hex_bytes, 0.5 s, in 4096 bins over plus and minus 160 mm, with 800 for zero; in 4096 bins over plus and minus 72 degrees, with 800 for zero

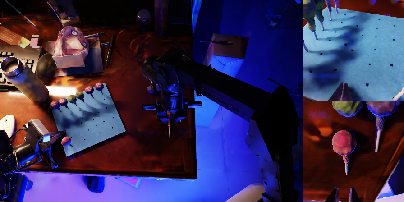R 57 710 253, 2 97 -26, 100 -1 4, 14. L -281 750 228, 69 38 61, 66 0 -75, 0. Camera 766, 0 91 41, 100 0 0

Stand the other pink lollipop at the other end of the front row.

86C81098B8007FF7FBDAD803801807800800800FFF
